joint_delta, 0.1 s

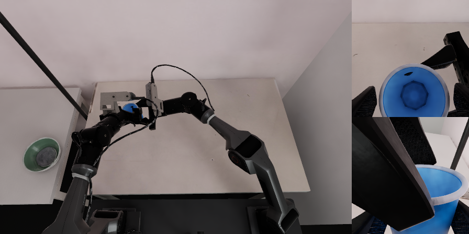R joints 39 137 -120 78 52 -101, 360 217 219, -5 97 -22, 98 9 15, 60. L joints -3 69 -57 -20 35 10, 351 229 255, 71 -21 -67, -11 -98 18, 84. Camera -24 49 894, 48 1 -88, -1 -100 -2

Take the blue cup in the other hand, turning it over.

R500496500500498579499 L512367594460436552501
